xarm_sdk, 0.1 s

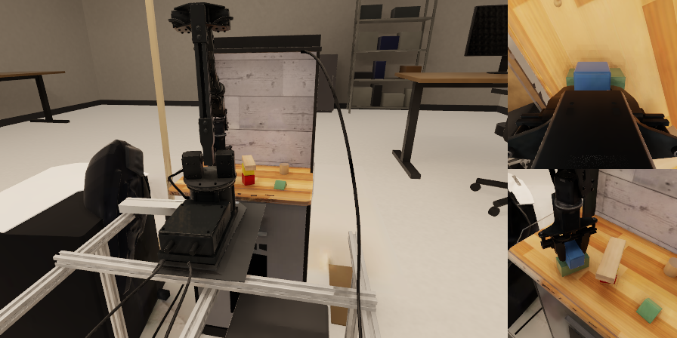R 235 48 52, -1 0 -100, 90 -43 -1, 28. Camera -522 -177 341, 92 16 -35, 17 -99 -1
arm.set_servo_cartesian([234.8, 47.5, 51.7, -179.6, 0.4, 64.6])
arm.set_gripper_position(459)

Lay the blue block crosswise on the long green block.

arm.set_servo_cartesian([233.5, 46.8, 47.1, -179.5, 0.9, 65.6])
arm.set_gripper_position(275)
